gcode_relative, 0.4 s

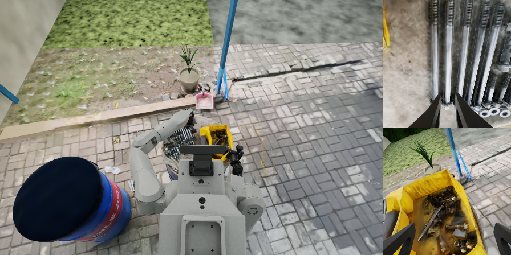R 439 -255 154, 93 0 -36, -11 -95 -28, 89. L 661 67 58, 0 0 -100, -39 92 0, 17. Camera -154 37 1460, 50 1 -86, 2 -100 1

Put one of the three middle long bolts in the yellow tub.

T2 G91 G1 X-3.5 Y-0.2 Z-7.1 A-0.1 B0.1 C-0.2 S18.2
